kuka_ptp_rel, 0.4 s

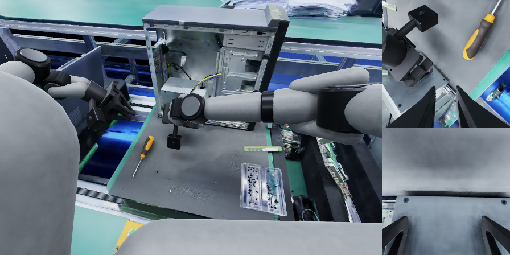R joints -60 5 -81 -80 -69 6 -73, 572 87 48, 63 -16 -76, 22 97 -1, 80. L joints -43 60 -32 -78 -51 -78 -14, 492 250 133, 11 -67 -73, -15 72 -68, 22. Torso joints 659. Base. Camera 61 55 507, 71 1 -70, 2 -100 0

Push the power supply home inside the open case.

R: PTP_REL {A1 0.00, A2 -2.17, A3 2.13, A4 5.57, A5 0.18, A6 -4.39, A7 2.75}
R: GRIP(80.5)
L: PTP_REL {A1 -2.99, A2 4.18, A3 -5.95, A4 -6.53, A5 -0.58, A6 2.87, A7 -2.61}
L: GRIP(21.7)
